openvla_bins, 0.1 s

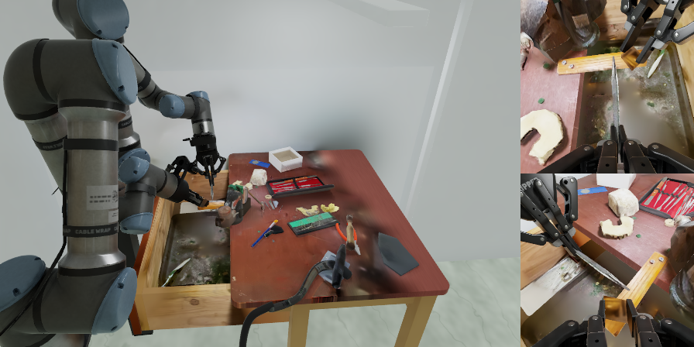R -191 91 1211, 47 33 82, 75 35 -56, 27. L -173 33 1315, 16 99 -1, -99 16 -4, 5. Camera 742, 1 -85 -53

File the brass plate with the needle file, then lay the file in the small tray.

128 128 128 128 128 128 1 128 129 128 128 128 128 1
